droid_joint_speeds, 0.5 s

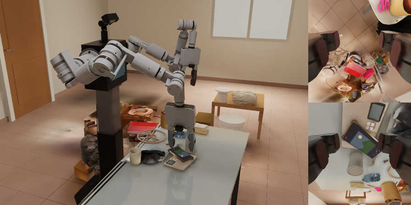R joints -148 -70 -66 70 -19 58 98, 589 -247 96, 0 25 -97, -100 5 1, 101. L joints -150 -73 112 -106 -71 149 -22, 438 444 249, -8 -2 -100, -67 -74 7, 102. Camera 939 -1681 895, -32 88 -34, 94 34 0

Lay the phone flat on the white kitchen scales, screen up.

[-0.11, -0.25, 0.01, -0.29, -0.02, 0.19, -0.53, 0.00, 0.00, 0.00, 0.00, 0.00, 0.00, 0.00, 0.00, 0.00]
